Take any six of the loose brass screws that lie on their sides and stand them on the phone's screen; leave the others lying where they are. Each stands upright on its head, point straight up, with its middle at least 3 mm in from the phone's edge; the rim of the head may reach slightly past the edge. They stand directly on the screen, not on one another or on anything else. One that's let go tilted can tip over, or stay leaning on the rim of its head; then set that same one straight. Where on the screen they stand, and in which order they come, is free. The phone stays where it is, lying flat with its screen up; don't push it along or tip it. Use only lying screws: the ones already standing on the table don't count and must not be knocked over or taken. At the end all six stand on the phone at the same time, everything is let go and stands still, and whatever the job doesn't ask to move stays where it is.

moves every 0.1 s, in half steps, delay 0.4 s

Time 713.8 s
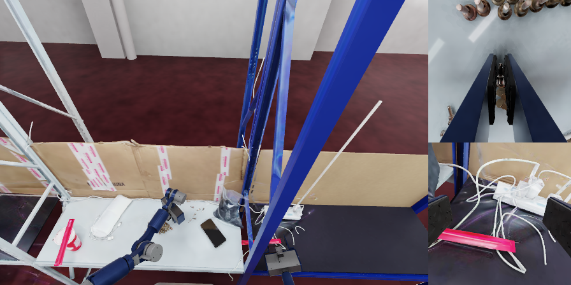C545 R588794360503537593596472508086e599775217 L450824396500600500431500572005e434739327

hold
L500500500500500500505
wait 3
L500492500501516497500
L502482499502532493500
L502484499503534490500
L504488499505534490500
L505492496505534490500
L508494497505534490500
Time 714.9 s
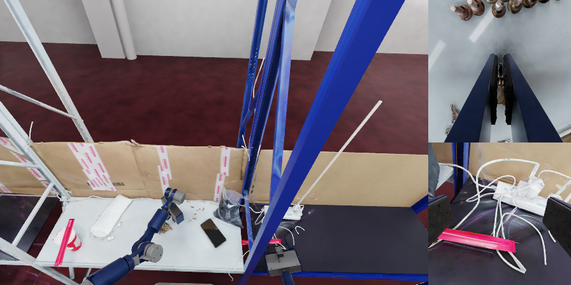C545 R588794360503537593596472508086e599775217 L450822397502600501437500578004e434740327

L506494500506534492500
L508494497506534492500
L509496497507534489500
L508496497509534490500
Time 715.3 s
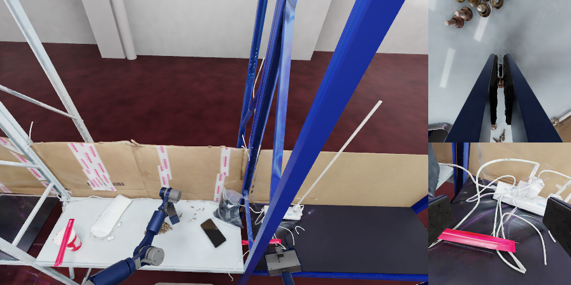C545 R588794360503537593596472508086e599775217 L450819397510599503461501592004e435743324

L509496497509532490500
L511496496507532491500
L513496495509534490500
L513496495511534490500
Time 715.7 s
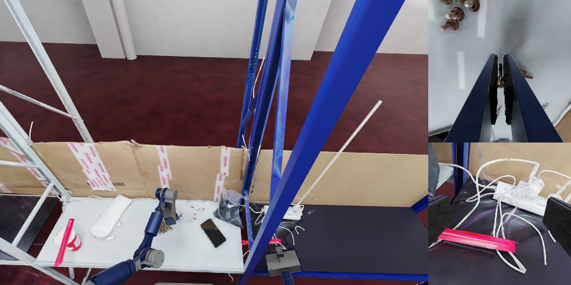C545 R588794360503537593596472508086e599775217 L452818397518598504487498599004e435746322

L513496495512532492500
L515496495512532492500
L517496494511532490500
L518494496514532491500
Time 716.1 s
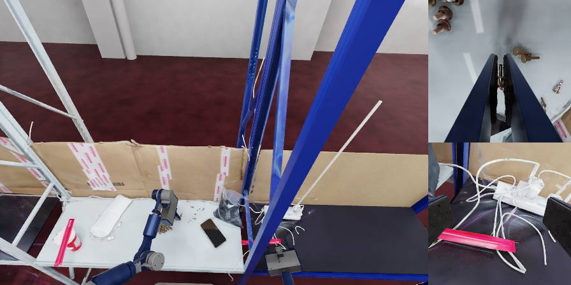C545 R588794360503537593596472508086e599775217 L455817396526596506513491599004e435749321

L517496494514532491500
L519496493514532491500
L520496495516530490500
L521496493518530490500
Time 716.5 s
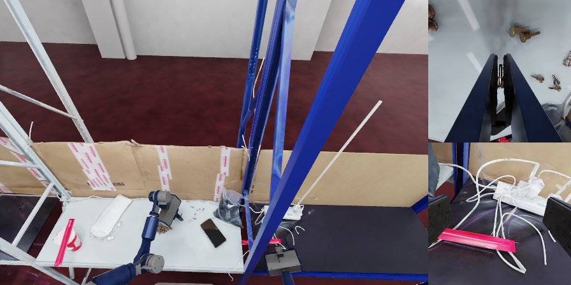C545 R588794360503537593596472508086e599775217 L458816395535594507536480591004e434752319

L521496493518530492500
L521494495518530492500
L525496493520528491500
L525496493520528491500
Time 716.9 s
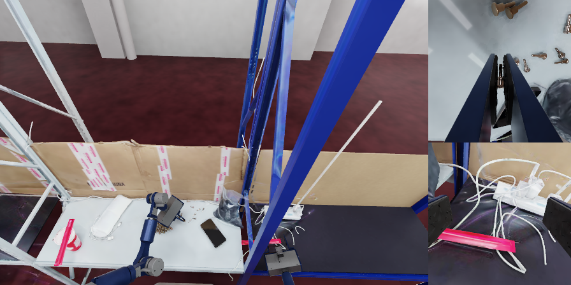C545 R588794360503537593596472508086e599775217 L463815394543590509555466576004e434755317

L526496491521528493500
L528494490523528492500
L528496490523526492500
L529496492525524491500
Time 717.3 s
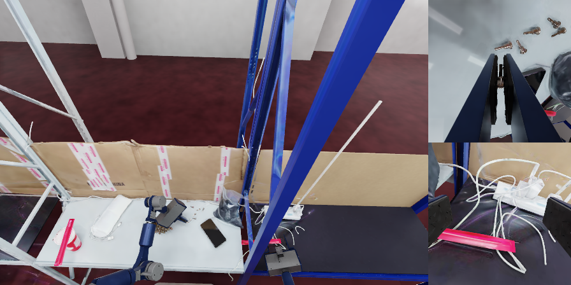C545 R588794360503537593596472508086e599775217 L468814392551585510568452556004e433759314

L529496492525524491500
L530498489525524493500
L532498489527524493500
L533496491527522493500
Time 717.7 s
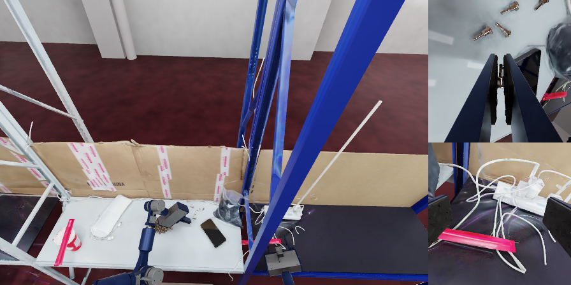C545 R588794360503537593596472508086e599775217 L473813390558580514574440531004e433763310

L533496491530520494500
L534498488530518494500
L536500488530518496500
L536500488532518495500
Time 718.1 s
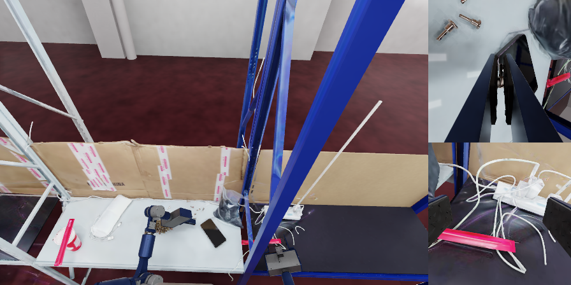C545 R588794360503537593596472508086e599775217 L481811389566573518574432503004e433767304

L536498488532514495500
L535498490533512497500
L534500488533512497500
L536500488533510497500
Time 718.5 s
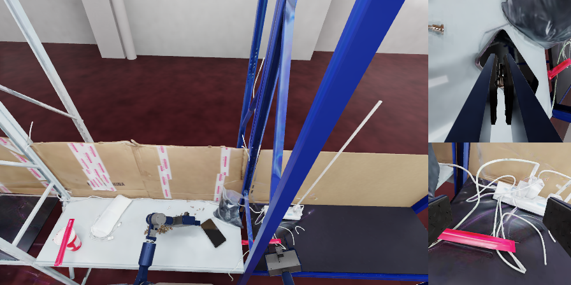C545 R588794360503537593596472508086e599775217 L488811387572565524569432476004e433772297

L534502488534508499500
L534502488534508501500
L533502491536506500500
L533502491536504500500
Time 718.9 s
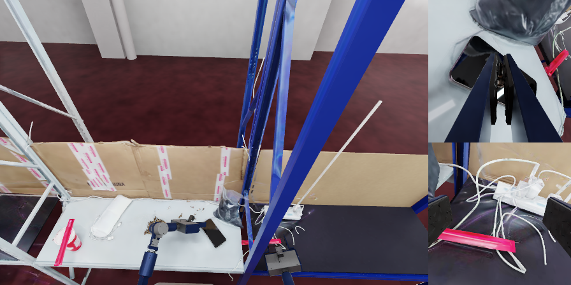C545 R588794360503537593596472508086e599775217 L496810385577555533564440452004e433776288

L530504489534500501500
L528504490536500500500
L526506491534498501500
L521506493530496500500
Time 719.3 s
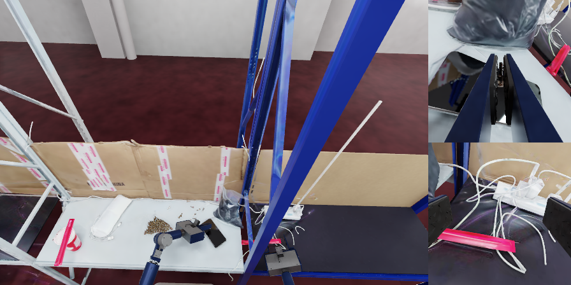C545 R588794360503537593596472508086e599775217 L504810383579545543561456434004e431780279

L514504493520498502500
L511506494519498500500
L511504496521496499500
L508504499519496500500
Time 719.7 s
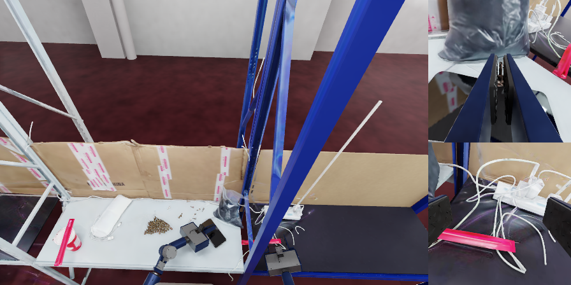C545 R588794360503537593596472508086e599775217 L509809382578532554562476425004e428783271

L508504497515498499500
L504504499516494499500
L504508499523492498500e453514516
L504508499522492497500
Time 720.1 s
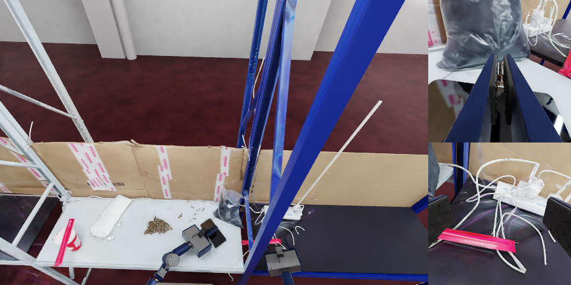C545 R588794360503537593596472508086e599775217 L512811380577523560563488423004e423785268

L500506500510496499500
L498502501
hold
hold
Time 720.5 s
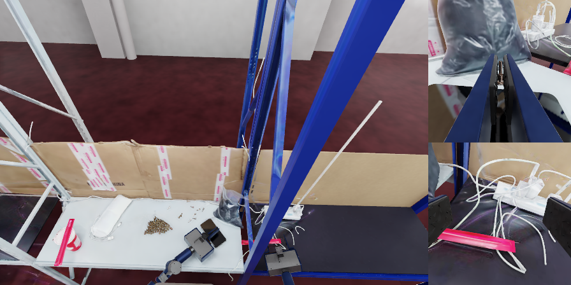C545 R588794360503537593596472508086e599775217 L514812379574513566566498425004e416788270

hold
hold
L498510501
L497518503
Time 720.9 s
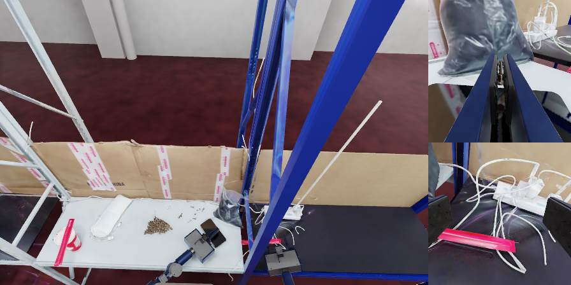C545 R588794360503537593596472508086e599775217 L514813380574511567567500426004e412789273

L495518504
L494514502
L496510501
L499510503e481498526
L499510503e481498526
L497510503
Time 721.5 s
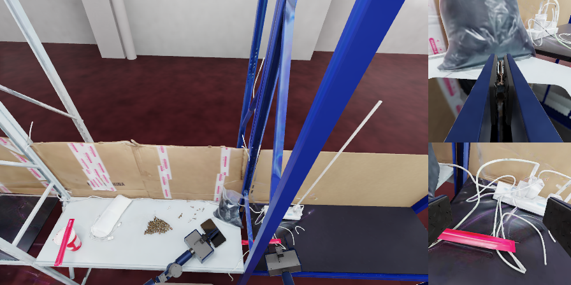C545 R588794360503537593596472508086e599775217 L513816380574511567567500426004e408789277

L498506501
hold
hold
hold
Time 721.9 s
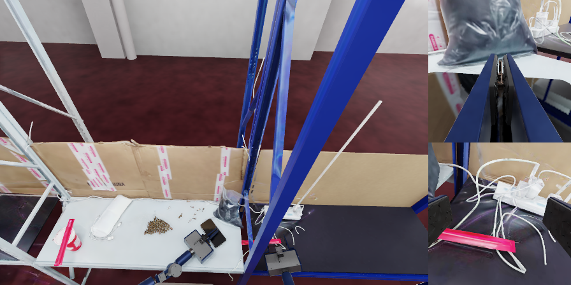C545 R588794360503537593596472508086e599775217 L513817380574510567567500426004e405789281

hold
L500504500e489496518
L500508500e488496521
L500506500
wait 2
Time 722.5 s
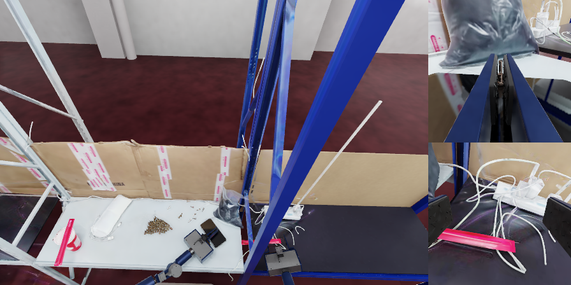C545 R588794360503537593596472508086e599775217 L513817381573510567568500426004e404788283

hold
L500502500502500499514e494498513
L500502500502500499512e494498513
hold
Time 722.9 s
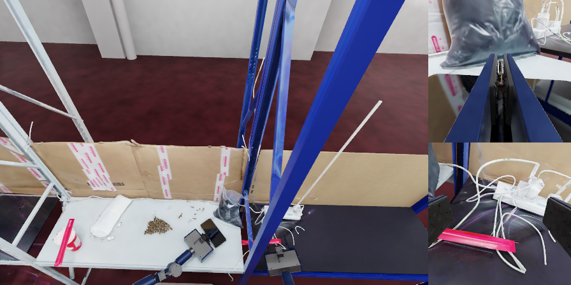C545 R588794360503537593596472508086e599775217 L513817382573509567568500426004e402788286

hold
hold
hold
L485482488
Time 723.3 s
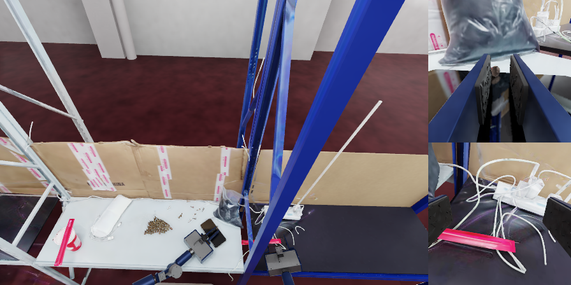C545 R588794360503537593596472508086e599775217 L513818381574509567567501426017e402788287

L472466474
L483474483485506499500
L493502492481506500500
L495504491473508501500
